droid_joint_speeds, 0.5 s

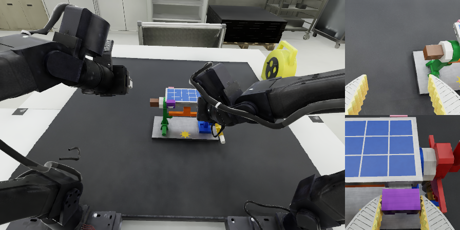R joints 50 76 41 -12 37 34, 296 -81 170, 81 0 -58, 0 -100 0, 27. L joints -21 50 46 -36 -10 -15, 274 183 251, 76 -14 -63, -10 -99 10, 49. Camera -155 38 522, 76 -1 -65, 2 -100 4

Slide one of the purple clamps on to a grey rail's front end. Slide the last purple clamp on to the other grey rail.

[0.00, 0.02, 0.02, 0.01, 0.00, -0.01, 1.00, 0.00, 0.00, 0.00, 0.00, 0.00, 0.00, 0.43]
